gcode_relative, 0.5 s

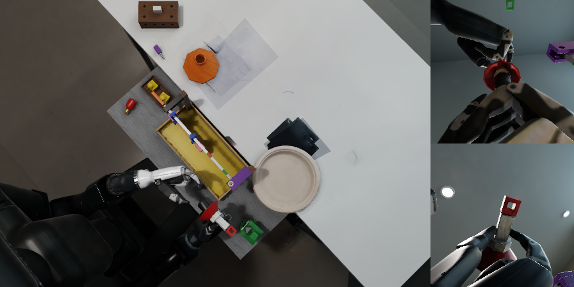R 375 -167 205, 28 11 95, 95 -15 -26, 17, tips -10 89 177, -15 128 188, -23 87 125, -40 84 125, -57 84 116. L 358 -68 180, 17 -93 34, 98 19 3, 41, tips 21 91 170, 22 155 175, 26 104 118, 46 107 114, 62 108 107. Camera 437 -63 1102, 6 8 -100, 80 -61 0

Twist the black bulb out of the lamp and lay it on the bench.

T1 G91 G1 X0.0 Y0.0 Z0.0 A0.0 B0.0 C0.0 S0.0
T2 G91 G1 X-1.5 Y-13.2 Z0.9 A-4.3 B2.8 C0.7 S48.0
